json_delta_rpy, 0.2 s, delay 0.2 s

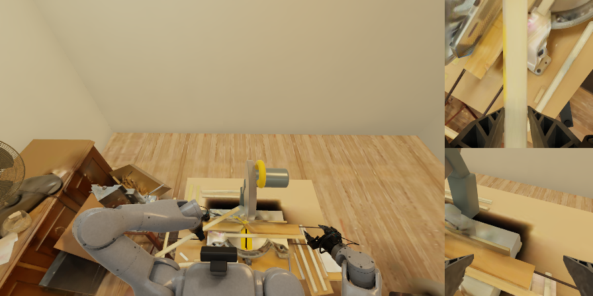R 249 -419 299, 76 25 -60, 33 -94 2, 78. L 239 124 248, 7 -3 -100, -83 -56 -4, 19. Camera -80 -26 1239, 66 4 -75, 3 -100 -2

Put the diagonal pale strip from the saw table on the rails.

{"left": {"position": {"x": 7.5, "y": 14.3, "z": 18.7}, "rotation": {"roll": -0.6, "pitch": -0.6, "yaw": 7.4}, "grip": 0.00}}
